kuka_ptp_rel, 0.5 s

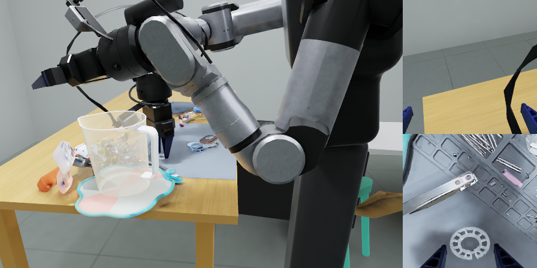R joints -91 -12 74 -58 -82 84 -70, 383 42 17, 0 0 -100, 72 -69 0, 45. L joints -23 12 11 -129 16 70 92, 534 221 240, 95 -14 -27, -15 -99 -2, 103. Camera 111 752 346, 21 -92 -34, -98 -22 0

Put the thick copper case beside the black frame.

R: PTP_REL {A1 -1.58, A2 -7.34, A3 -2.30, A4 -12.49, A5 -2.38, A6 3.88, A7 3.21}
R: GRIP(44.3)
